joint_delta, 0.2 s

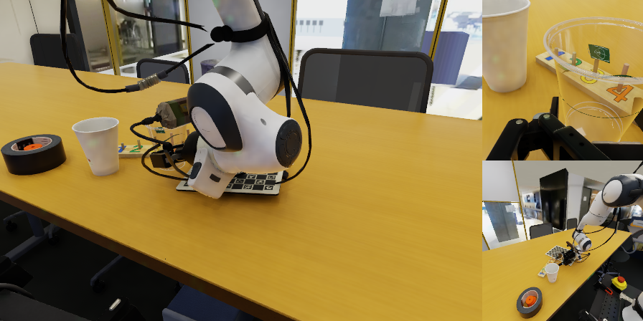R joints -13 31 -9 -127 86 105 22, 539 22 34, 37 87 -33, 92 -39 0, 76. Camera -6 -369 332, 83 34 -44, 37 -93 -1

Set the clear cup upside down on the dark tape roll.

R499499499499498497504459
